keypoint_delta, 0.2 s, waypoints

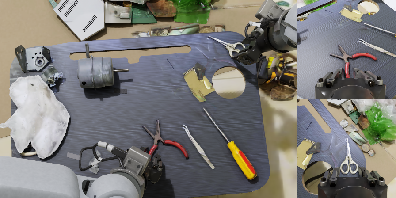R 222 1124 439, -29 94 18, 54 0 84, 45. L 7 1125 188, 23 86 45, 89 0 -46, 25. Camera 1137, 0 96 27, 100 0 0

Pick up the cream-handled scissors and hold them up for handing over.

R498494500524500538476500462 L498494498500500500500500500
